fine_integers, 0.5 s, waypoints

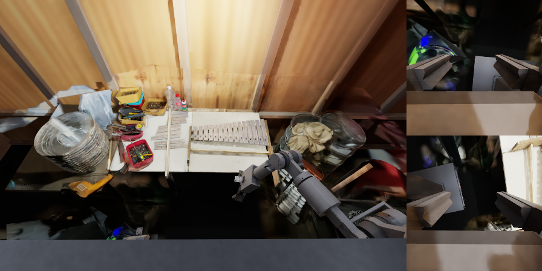R 461 -160 341, 7 29 -95, 98 -22 0, 74. L 277 296 160, 25 3 -97, 9 -100 0, 74. Base. Camera 107 1 1272, 59 0 -80, 0 -100 0
46086,-16029,34148,-22877,-18363,-3545,7420,27669,29622,16048,-30988,-1344,-3946,7420,0,0,0

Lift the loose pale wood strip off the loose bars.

46085,-16029,34150,-22889,-18353,-3570,7420,27672,29634,16051,-30980,-1325,-3957,7420,2491,-150,0
